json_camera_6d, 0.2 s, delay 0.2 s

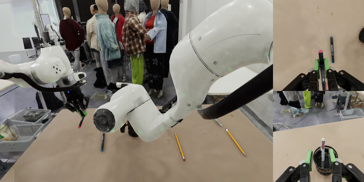R -33 80 774, 17 1 99, 99 3 -17, 33. L -266 115 802, 26 87 42, 96 -27 -4, 9. Camera 579, -7 -90 -43
{"right": {"position": [-0.033, 0.080, 0.774], "rotation": [0.031, -1.000, 0.001, 0.986, 0.031, -0.167], "gripper": 0.033}, "left": {"position": [-0.266, 0.115, 0.802], "rotation": [-0.074, -0.418, 0.905, 0.963, -0.266, -0.044], "gripper": 0.009}}

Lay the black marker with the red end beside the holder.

{"right": {"position": [-0.029, 0.083, 0.754], "rotation": [0.078, -0.987, 0.142, 0.994, 0.065, -0.092], "gripper": 0.036}, "left": {"position": [-0.229, 0.098, 0.774], "rotation": [-0.058, -0.414, 0.908, 0.941, -0.326, -0.089], "gripper": 0.000}}
